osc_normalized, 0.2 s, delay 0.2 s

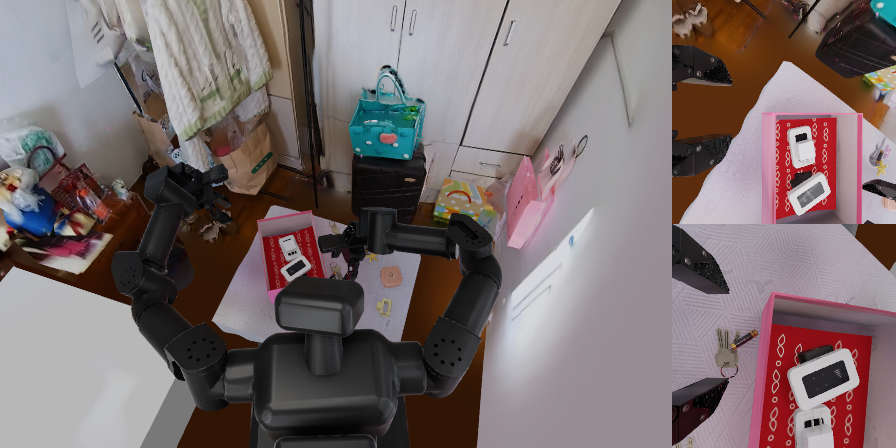R 418 -45 55, -10 31 -94, 96 29 0, 65. L 587 316 170, 8 -42 -90, -98 -19 0, 25. Camera -184 -10 1304, 53 -2 -84, -3 -100 1

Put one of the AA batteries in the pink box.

[0.017, 0.028, 0.000, -0.003, 0.001, 0.025, -0.58, 0.000, 0.000, 0.000, 0.000, 0.000, 0.000, 0.36]
